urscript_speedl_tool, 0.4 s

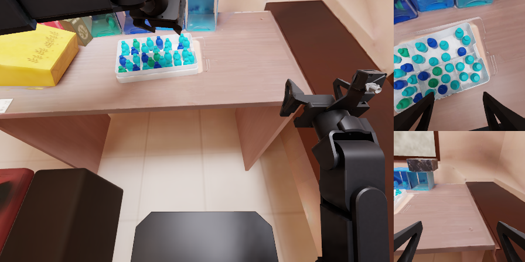R 247 277 274, 2 4 100, 100 -2 -2, 99. L -80 256 449, 8 88 48, 99 0 -17, 65. Base. Camera 400, -1 87 50, 100 1 0

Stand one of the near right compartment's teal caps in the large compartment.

speedl(in_tool([0.000, 0.000, 0.000, 0.00, 0.00, 0.00]), a=5) # right
rq_move(2) # right
speedl(in_tool([-0.043, 0.020, 0.080, -0.19, -0.23, 0.43]), a=5) # left
rq_move(200) # left
set_base([0.000, 0.000, 0.000])
